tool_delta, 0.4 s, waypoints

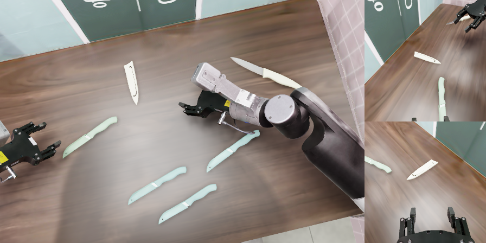R 22 854 202, -69 64 34, 44 0 90, 58. L -312 854 101, 57 66 49, 66 0 -76, 49. Camera 951, 0 99 16, 100 0 0

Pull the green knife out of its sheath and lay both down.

R532436576537495467490 L488513514476493523491
